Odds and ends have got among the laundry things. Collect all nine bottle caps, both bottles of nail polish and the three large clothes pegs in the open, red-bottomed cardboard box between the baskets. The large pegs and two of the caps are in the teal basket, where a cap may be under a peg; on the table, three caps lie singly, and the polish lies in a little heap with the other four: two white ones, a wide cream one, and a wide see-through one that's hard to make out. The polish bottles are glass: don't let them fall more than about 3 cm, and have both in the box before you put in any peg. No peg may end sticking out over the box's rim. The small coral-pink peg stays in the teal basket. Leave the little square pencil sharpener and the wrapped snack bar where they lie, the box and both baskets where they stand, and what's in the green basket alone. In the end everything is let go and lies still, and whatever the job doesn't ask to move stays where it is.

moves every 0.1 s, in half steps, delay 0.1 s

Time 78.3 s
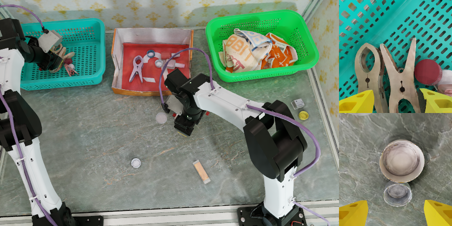C567 R518711329500600501551499586056 L391704396518582554579520443044

R502540502 L500508500
R504544500496502496500 L502506502
R504546498496502496500 L500506502
R504544498494502496500 L500506500
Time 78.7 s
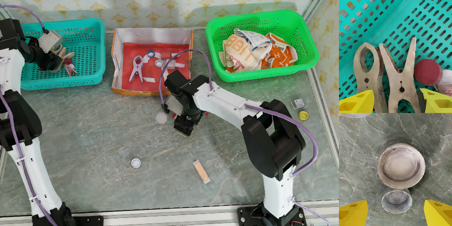C567 R517713329500600501551499586056 L391704396519582554579520443044

R502538500496502496500 L500506500
R502532502 L500506500
R502528500 L500506500
R504526498494502496500 L500506500
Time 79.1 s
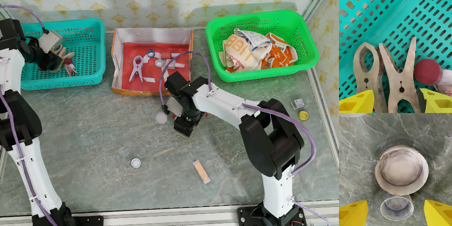C567 R517715330499600502551499586056 L391705396519582554579520443044

R504526498494502496500 L500506500
R504526498494502496500 L500506500
R504526498494502496500 L500506500
R506526498494502496500 L500506500
R504526498494502496500 L500504500
R504522498
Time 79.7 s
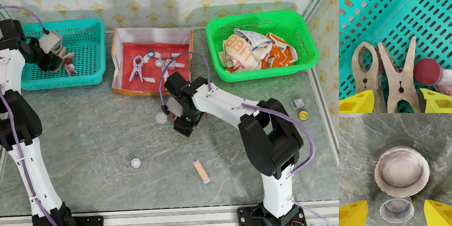C567 R517715330500600501551499586056 L391705396519582554579519442044

R502516500
R502516500 L500496502
R502516500 L500496502
R502516500 L500496502
R502516500 L500496502
R502516500 L500496502
R502514500
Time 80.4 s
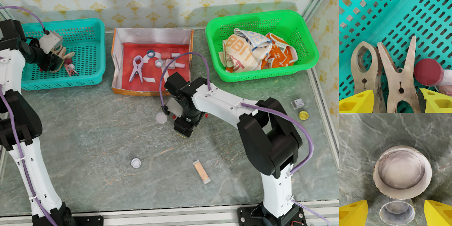C567 R517716329500600500551500586056 L391706396519582554579519442044

R502514500
R502514500
R502514500
R502514500 L500504498
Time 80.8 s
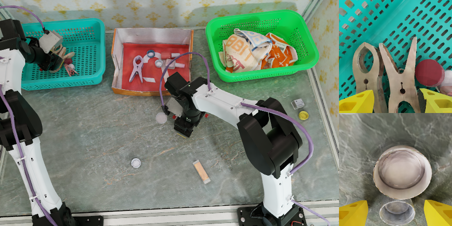C567 R517716329500600500551500586056 L390705396519582554579520443044

R502514500 L502508498496500500500
R502514500 L502516496
R502514500 L502524494492500498500
R502514500 L503522490492500498500
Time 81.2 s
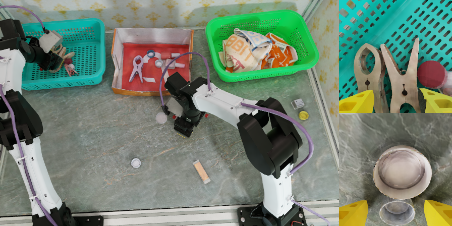C567 R517716329500600500551500586056 L390706397518582554579520443044

R502514500 L503524490492500498500
R502514500 L505522488492500498500
R502514500 L505520488492500498500
R502514500 L505524488492500498500
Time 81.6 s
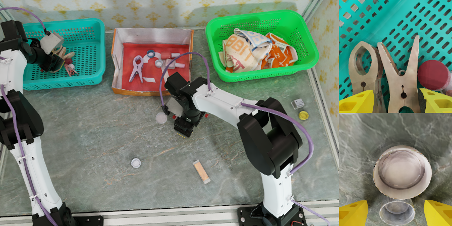C567 R517716329500600500551500586056 L390708397519582553579519442044

R502514500 L503528486490500497500
R502514500 L503528486490500497500
R502514500 L505530486490500497500
R502514500 L505530484490500497500
R502514500 L505530484488500497500
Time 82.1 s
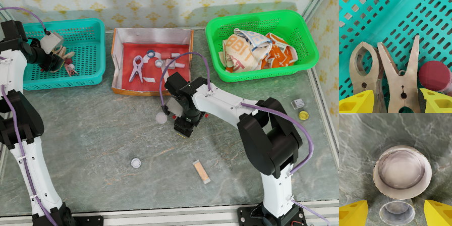C567 R517716329500600500551500586056 L390708397519582554579519442044

R502514500 L505532484488500497500
R502514500 L505530482488500497500
R502514500 L505532480488500497500
R502514500 L505530480488500497500
R502514500 L505530480488500497500
R502514500 L505530480488500497500
R502514500 L505530480488500497500
R502514500 L505530480488500497500
R502514500 L505530480488500497500
R502514500 L503528482490500497500
R502514500 L503528484490500497500
R502514500 L505528484490500497500
R502514500 L505518486492500498500
R502514500 L505508486494500500500
R502514500 L503502486
R502514500 L503496486496500500500
R502514500 L501494486
R502514500 L503492488498500500500
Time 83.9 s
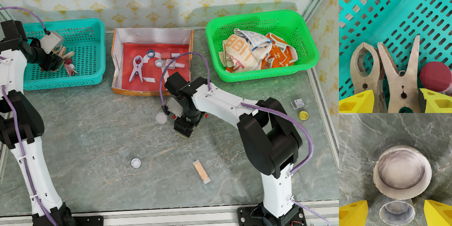C567 R517716329500600500551500586056 L390708398519582554579520443044

R502514500 L503492488
R502514500 L503492488
R502514500 L503492488
R502514500 L505492488
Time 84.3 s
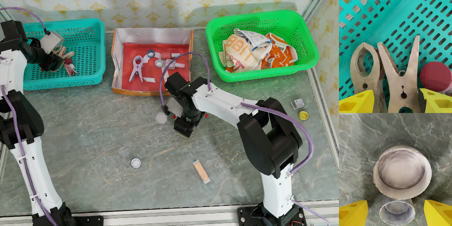C567 R517716329500600500552500586056 L390708397519582554579520443044

R502514500 L505492488
R502514500 L503492488
R502514500 L503492488
R502514500 L503492488
R502514500 L505494488496500500509
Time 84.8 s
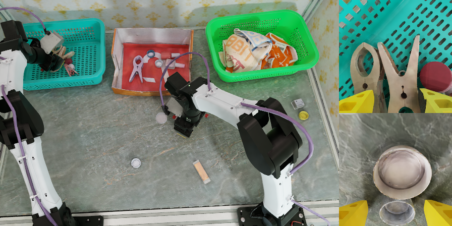C567 R517716329500600500552500586056 L390708397519582554579520443044

R502514500 L505494488496500500509
R502514500 L505498486496500500506
R502514500 L500496492
R502514500 L498488500502500502500
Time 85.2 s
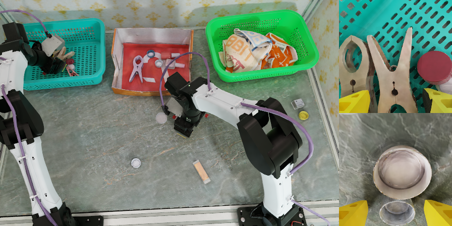C567 R517716329500600500552500586056 L391710395520584551580517442052

R502514500 L498492500
R502514500 L498492500
R502514500 L498492500
R502514500 L498492500
R502514500 L498492500
R502514500 L498492500
R502514500 L498492500
R502514500 L498492500
R502514500 L500492500
R502514500 L500494500500498500491
R502514500 L500496500500498500491
R502514500 L498498498500498500488
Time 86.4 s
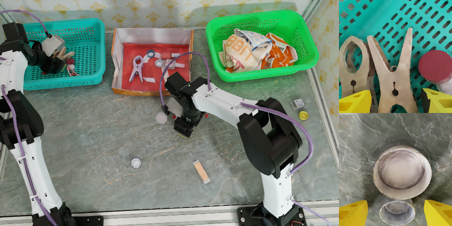C567 R517716329500600500552500586056 L391710395520584551579517441049

R502514500 L498498500500498500493
R502514500 L498496502
R502514500 L498494502
R502514500 L498494502
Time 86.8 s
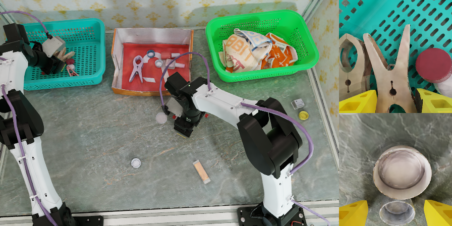C567 R517716329500600500552500586056 L391711395520584550579516441038

R502514500 L498494502
R502514500 L498494502
R502514500 L498494502
R502514500 L498494502
R502514500 L498494502
R502514500 L498494502
R502514500 L496494502
R502514500498500498467 L496494502502498500486
R502514500498500498467 L498494502502498502486
R502514498498500498482 L500494502502498500487
R504514498498500496494 L498494502502498500488
